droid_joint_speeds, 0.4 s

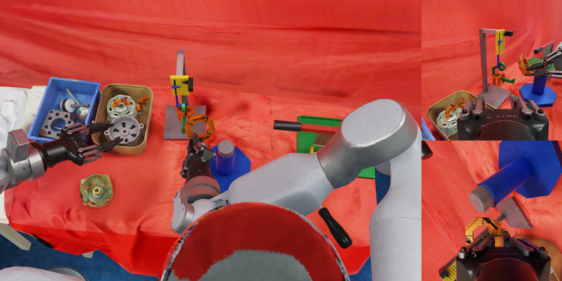R joints 15 91 -95 106 -84 22 -83, 476 121 131, 86 21 -47, -51 50 -70, 13. L joints 81 6 2 -100 -73 -26 27, 452 303 161, 61 -69 -37, -75 -66 -1, 45. Camera -33 21 1107, 46 5 -89, 12 -99 0

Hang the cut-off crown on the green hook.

[-0.30, -0.02, -0.02, -0.06, -0.50, 0.34, 0.03, 1.00, 0.00, 0.00, 0.00, 0.00, 0.00, 0.00, 0.00, 0.55]
